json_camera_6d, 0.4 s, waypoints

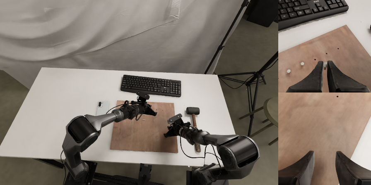R 195 206 939, -26 2 97, 90 -36 25, 29. L 58 84 934, 49 -3 87, 81 38 -44, 6. Camera 946, 1 -56 -83
{"right": {"position": [0.195, 0.206, 0.939], "rotation": [-0.355, -0.932, -0.075, 0.899, -0.362, 0.247], "gripper": 0.029}, "left": {"position": [0.058, 0.084, 0.934], "rotation": [0.319, -0.925, -0.208, 0.811, 0.380, -0.444], "gripper": 0.006}}

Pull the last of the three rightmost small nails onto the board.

{"right": {"position": [0.272, 0.177, 0.944], "rotation": [-0.145, -0.965, 0.219, 0.987, -0.155, -0.031], "gripper": 0.032}, "left": {"position": [0.019, 0.155, 0.941], "rotation": [0.291, -0.908, 0.302, 0.856, 0.105, -0.507], "gripper": 0.000}}
